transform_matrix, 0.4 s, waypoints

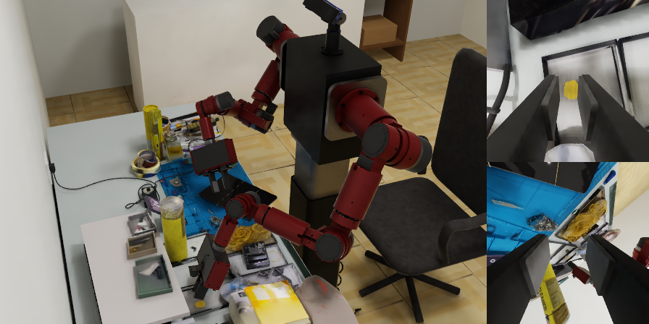R 369 -5 119, 0 70 -71, -70 51 50, 37. L 557 358 54, 45 10 -89, -13 -98 -18, 18. Camera 834 1470 1276, -29 -77 -56, -94 35 0
right matrix: -0.713 -0.702 0.000 0.369 -0.498 0.506 0.705 -0.005 -0.495 0.502 -0.709 0.119; gripper: 0.037
left matrix: 0.886 -0.132 0.445 0.557 -0.197 -0.975 0.103 0.358 0.421 -0.179 -0.889 0.054; gripper: 0.018

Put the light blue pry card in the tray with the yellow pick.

right matrix: -0.708 -0.707 0.006 0.369 -0.498 0.505 0.705 -0.005 -0.501 0.496 -0.709 0.119; gripper: 0.035
left matrix: 0.916 -0.143 0.374 0.518 -0.117 -0.989 -0.091 0.308 0.383 0.040 -0.923 0.112
